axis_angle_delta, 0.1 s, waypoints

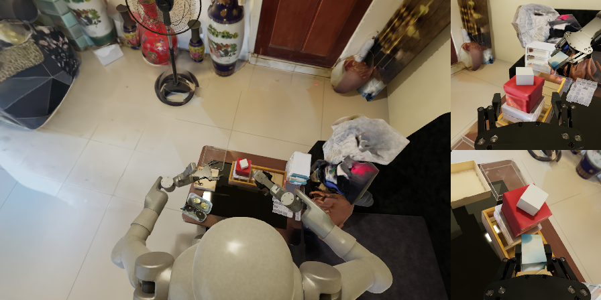R 449 -116 233, 63 46 -62, 74 -59 32, 30. L 470 88 248, 39 -92 -4, -92 -39 0, 68. Camera 69 42 1350, 42 1 -91, 6 -100 1

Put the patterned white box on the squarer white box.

right position: 1.1 1.4 1.0; rotation: 0.83 -0.18 -0.54 5.3; gripper: 2.5
left position: 0.0 0.1 0.0; rotation: 0.74 0.15 -0.66 0.4; gripper: 6.9
